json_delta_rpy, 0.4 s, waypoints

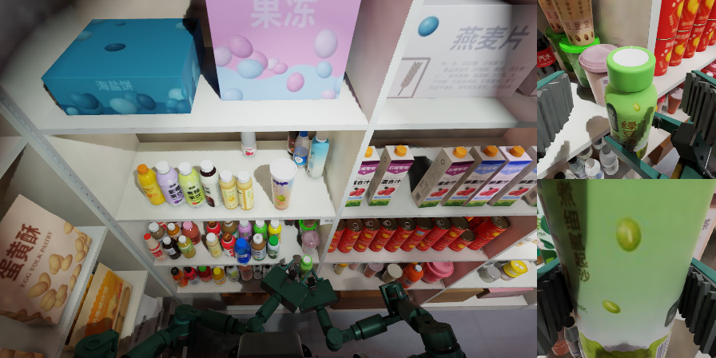R 399 -158 69, 96 24 -14, 24 -97 1, 54. L 363 -127 183, 74 -58 -34, -62 -78 -1, 68. Camera -43 4 1257, 62 -1 -78, -2 -100 0

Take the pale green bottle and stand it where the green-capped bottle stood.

{"right": {"rotation": {"roll": 0.0, "pitch": 0.1, "yaw": 0.0}, "grip": 0.19}, "left": {"position": {"x": 36.7, "y": -30.7, "z": -19.4}, "rotation": {"roll": -0.1, "pitch": 0.0, "yaw": -0.1}}}
